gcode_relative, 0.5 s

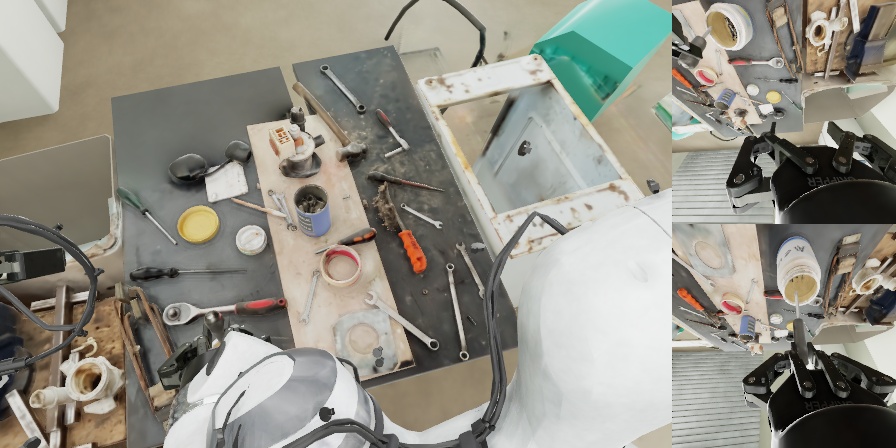R 267 152 275, 66 17 -73, -20 98 5, 24. L 348 358 382, 47 -1 -88, 0 100 0, 88. Camera 117 8 843, 46 -6 -89, -12 -99 0

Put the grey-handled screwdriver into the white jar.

T1 G91 G1 X-5.5 Y5.6 Z-4.1 A0.8 B-2.0 C3.2 S0.5
